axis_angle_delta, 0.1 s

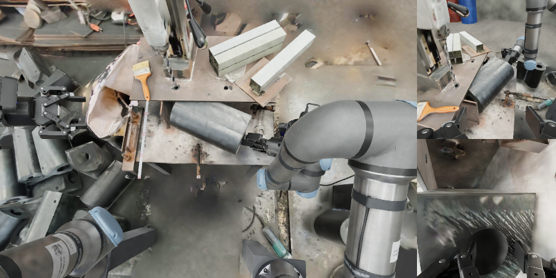R 483 -181 64, 26 89 -37, -12 -35 -93, 56. L 429 282 366, 27 -82 -50, -95 -31 -1, 82. Camera 213 -112 893, 30 8 -95, 10 -99 -5

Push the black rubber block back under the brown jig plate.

right position: 0.2 0.3 0.5; rotation: 0.37 -0.87 0.32 1.5; gripper: 5.7
left position: 0.0 0.0 0.0; rotation: -0.26 0.79 -0.55 0.1; gripper: 8.2
